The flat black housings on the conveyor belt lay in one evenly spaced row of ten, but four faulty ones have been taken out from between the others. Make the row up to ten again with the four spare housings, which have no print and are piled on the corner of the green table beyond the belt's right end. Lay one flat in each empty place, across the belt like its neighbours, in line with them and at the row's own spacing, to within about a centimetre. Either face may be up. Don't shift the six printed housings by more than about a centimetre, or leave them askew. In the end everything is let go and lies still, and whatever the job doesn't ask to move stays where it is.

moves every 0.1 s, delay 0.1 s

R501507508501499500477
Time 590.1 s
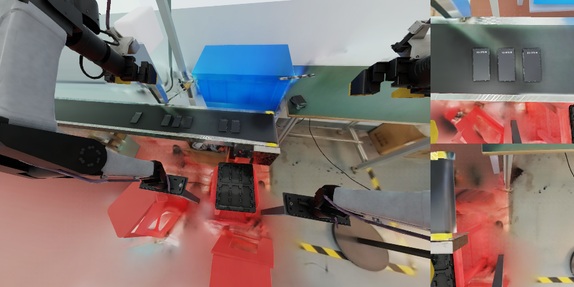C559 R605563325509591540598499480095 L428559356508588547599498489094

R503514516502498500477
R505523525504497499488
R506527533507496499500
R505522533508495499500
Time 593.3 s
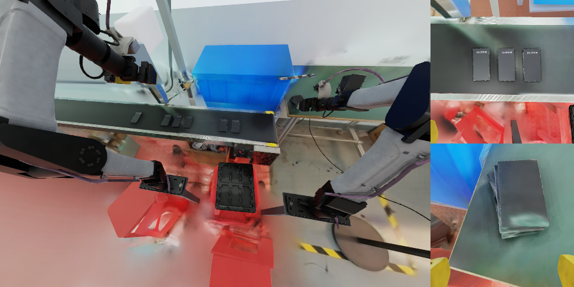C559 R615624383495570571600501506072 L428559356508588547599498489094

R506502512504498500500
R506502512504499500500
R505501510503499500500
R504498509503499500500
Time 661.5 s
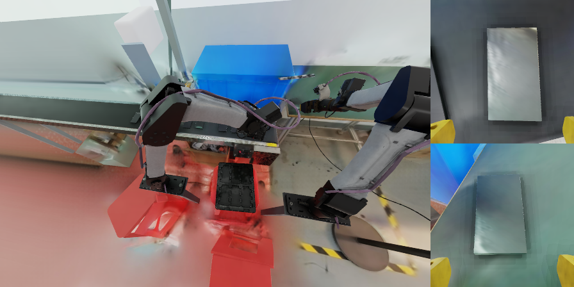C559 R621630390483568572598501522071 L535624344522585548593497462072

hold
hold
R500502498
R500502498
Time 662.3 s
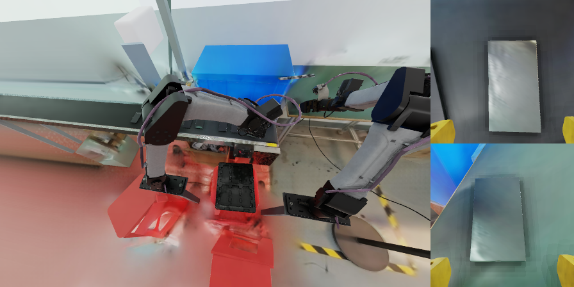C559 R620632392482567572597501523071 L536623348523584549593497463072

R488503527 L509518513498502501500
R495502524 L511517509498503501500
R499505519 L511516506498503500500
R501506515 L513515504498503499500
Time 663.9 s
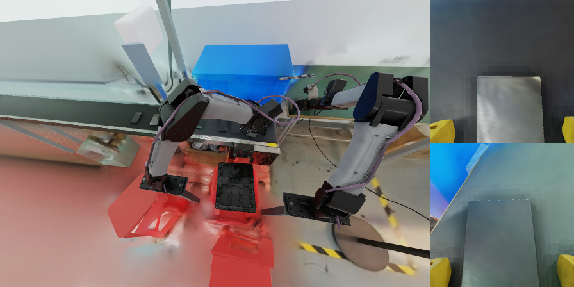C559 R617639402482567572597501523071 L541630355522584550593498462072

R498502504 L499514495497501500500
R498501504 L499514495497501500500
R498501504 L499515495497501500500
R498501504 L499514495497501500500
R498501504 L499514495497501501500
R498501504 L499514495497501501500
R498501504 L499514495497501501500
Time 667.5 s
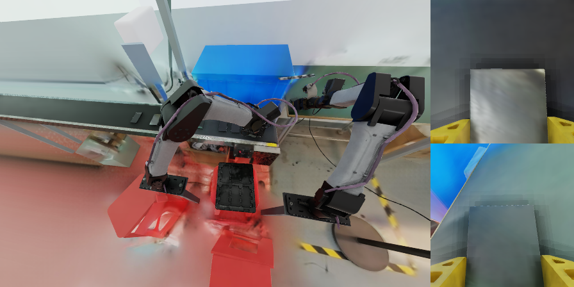C559 R616639403484568572598501522048 L541634354524585548592496461048

R503448486503500499490 L483450505
R501437484505501499490 L477444510503499495490
R502433485506502498490 L472446512504499494490
R492442485506503498490 L466460512503498495490
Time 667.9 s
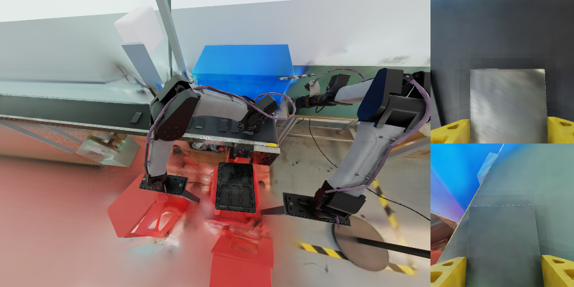C559 R615631400483569570598502522048 L534626355521586547593497463048

R482455483504504499490 L463473510502499497490
R474465482502505500490 L462480509502499497490
R478471489503504499490 L477480508503500496490
R474471493505504499490 L481476510504501494490
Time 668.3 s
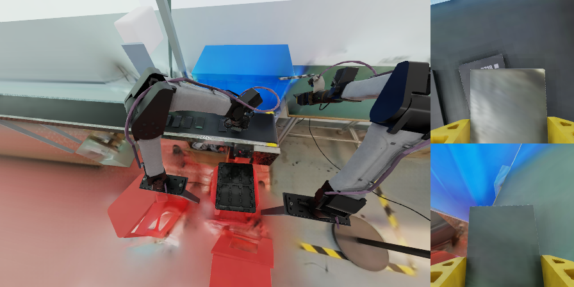C559 R609622394485570570598502520048 L517623357516587546594500467048

R473473493505505498490 L480475512505501492490
R469473492506507498490 L470477513505500493490
R477471498507506498490 L479477513505500493490
R477470500508506498490 L482476513506500493490
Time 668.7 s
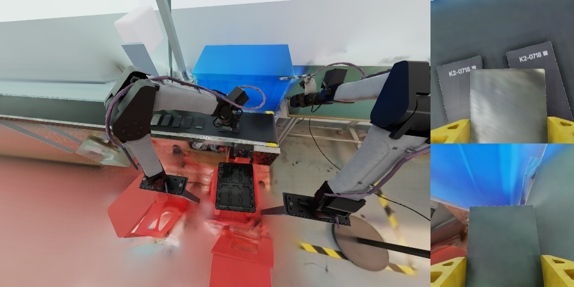C559 R599622390486572568598502518048 L507622359516587546595499468048

R477471499509507498490 L480478513506501493490
R471474495508508498490 L470480513505500494490
R477473498508506498490 L479478513506500494490
R476471500509507499490 L481477514506501494490
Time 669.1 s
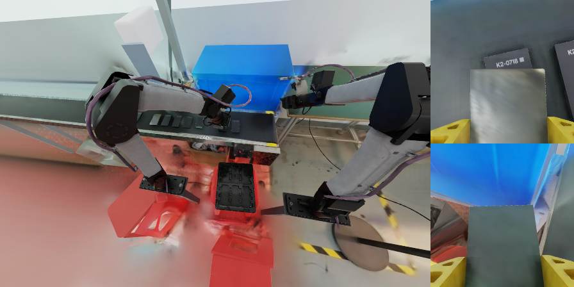C559 R589622387488572568599501515048 L495622361515588546596499471048

R477471500509508499490 L480479513506502494490
R472473496509508499490 L470481514506501494490
R478473499509507499490 L478480513506501494490
R477473499509507500490 L480480513506501494490
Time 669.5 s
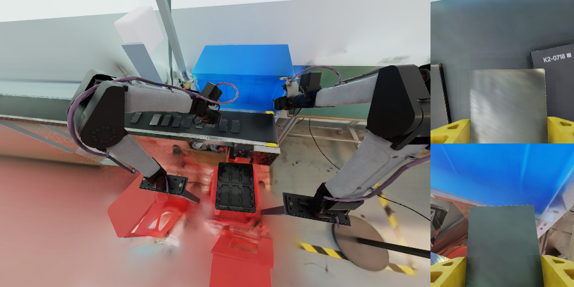C559 R578622385491573568599500513048 L484621363514588546596498473048

R477472499509508500490 L480480514506502495490
R472473496509509500490 L470482515506501495490
R478473498509507500490 L479481513507501496490
R477473498509507500490 L479481513507502496490
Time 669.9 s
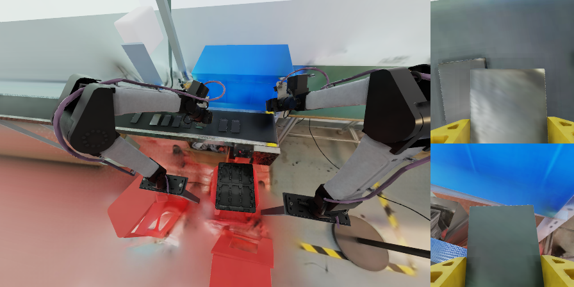C559 R568621383494573568599499510048 L473621365514588546597497476048

R478473498509509500490 L478481514507503496490
R473474496509510501490 L469482516507502496490
R478474497508508501490 L477482515507502496490
R478475496508508501490 L480482514507503496490
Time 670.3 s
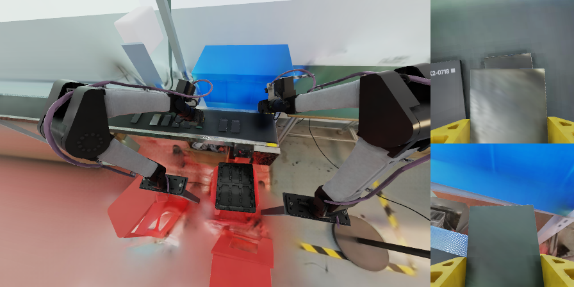C559 R557621381497572569600498507048 L461621367513588546598497479048

R479475496508509501490 L478482515507503496490
R474475496507510501490 L468482516507502497490
R478475498507508502490 L477482515508502498490
R477475500507508502490 L478482514508503498490
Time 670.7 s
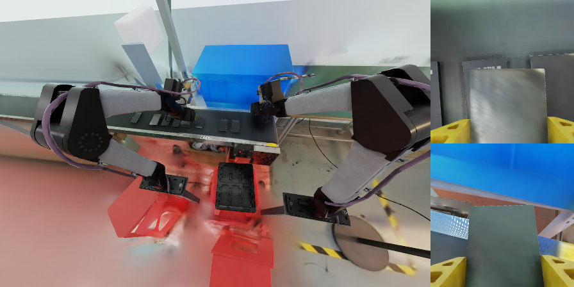C559 R547621378499572570600497504048 L450621370512588546598496482048

R478477500507509502490 L476483514507504498490
R472480498506510501490 L467483516508502498490
R477485499505508501490 L476483515508502498490
R477489497504508501490 L478483515507504499490
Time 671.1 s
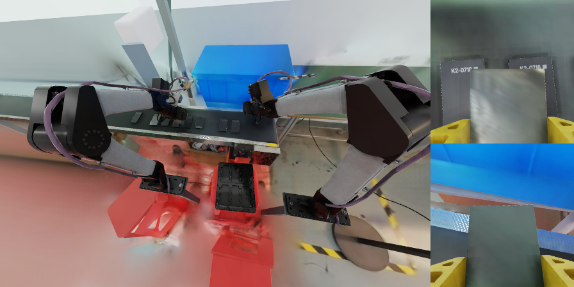C559 R536617377501570572600498501048 L439621372512588546599495484048

R479491497504509500490 L476483516507504499490
R473489497504510500490 L466483519507503499490
R479487498504508501490 L474483519507503499490
R478487497504508501490 L476483520507504499490
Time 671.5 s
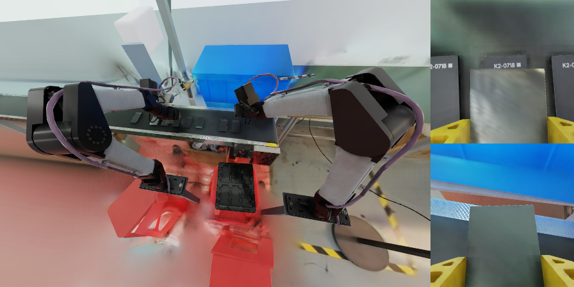C559 R526618375503570571600497498048 L428621373511588547599494486048

R479488496504510501490 L474483520507504499490
R472489497504510501490 L465483522507502499490
R479490496504508500490 L473483520507502500490
R478490495504508500490 L475483519506503500490
